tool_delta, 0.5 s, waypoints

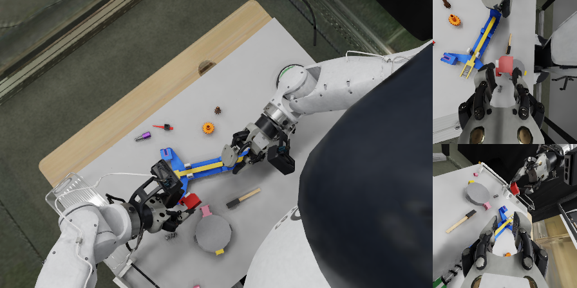R 35 939 120, -67 21 -71, -66 -62 43, 32. L -75 925 29, 67 71 23, 60 -33 -73, 35. Camera 1082, 0 98 18, 100 0 0

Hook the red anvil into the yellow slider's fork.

R516528566491525438499 L502501500499501502465
